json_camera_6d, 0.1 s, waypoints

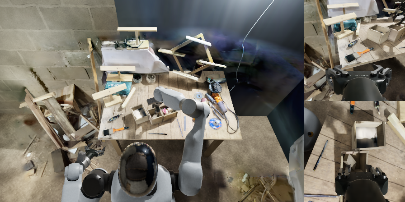R 20 81 1442, -14 43 89, -37 -86 36, 49. L -391 324 1281, 21 -32 92, 96 23 -14, 102. Camera 1369, 0 -56 -83
{"right": {"position": [0.020, 0.081, 1.442], "rotation": [-0.920, 0.279, -0.275, -0.367, -0.859, 0.356], "gripper": 0.049}, "left": {"position": [-0.391, 0.324, 1.281], "rotation": [0.168, -0.917, -0.361, 0.962, 0.232, -0.142], "gripper": 0.102}}

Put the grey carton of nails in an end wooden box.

{"right": {"position": [0.020, 0.081, 1.445], "rotation": [-0.769, 0.501, -0.396, -0.632, -0.686, 0.361], "gripper": 0.050}, "left": {"position": [-0.391, 0.324, 1.281], "rotation": [0.168, -0.917, -0.361, 0.962, 0.232, -0.142], "gripper": 0.102}}
